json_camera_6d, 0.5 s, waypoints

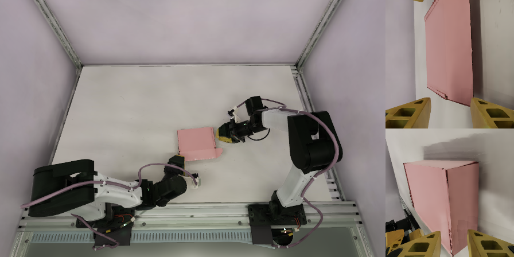R 110 35 898, -81 31 49, 58 39 71, 21. L -41 129 833, 35 -51 79, 0 84 54, 34. Camera 852, 0 -49 -87
{"right": {"position": [0.110, 0.035, 0.898], "rotation": [-0.025, -0.867, 0.498, 0.579, 0.394, 0.714], "gripper": 0.021}, "left": {"position": [-0.041, 0.129, 0.833], "rotation": [0.936, 0.187, -0.298, 0.004, 0.842, 0.540], "gripper": 0.034}}

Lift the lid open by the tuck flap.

{"right": {"position": [0.110, 0.035, 0.898], "rotation": [-0.025, -0.867, 0.498, 0.579, 0.394, 0.714], "gripper": 0.021}, "left": {"position": [-0.036, 0.125, 0.827], "rotation": [0.930, 0.171, -0.326, 0.035, 0.841, 0.540], "gripper": 0.034}}
